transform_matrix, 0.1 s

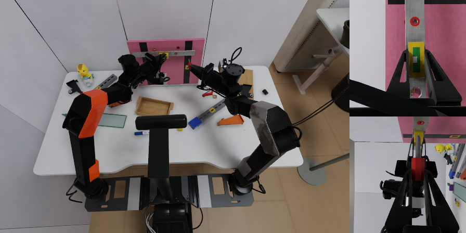R 384 -119 262, 67 74 0, 1 -1 -100, 14. L 460 -9 256, 69 -72 -2, -3 0 -100, 18. Camera -147 -32 806, 49 -1 -87, -5 -100 -1
right matrix: 0.739 0.006 0.674 0.384 -0.674 -0.006 0.739 -0.119 0.009 -1.000 0.000 0.262; gripper: 0.014
left matrix: -0.723 -0.026 0.690 0.460 -0.691 0.002 -0.723 -0.009 0.017 -1.000 -0.020 0.256; gripper: 0.018

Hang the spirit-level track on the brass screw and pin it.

right matrix: 0.739 0.008 0.674 0.384 -0.674 -0.007 0.739 -0.119 0.010 -1.000 0.000 0.262; gripper: 0.000
left matrix: -0.729 -0.006 0.685 0.460 -0.685 -0.007 -0.729 -0.007 0.009 -1.000 0.001 0.264; gripper: 0.005
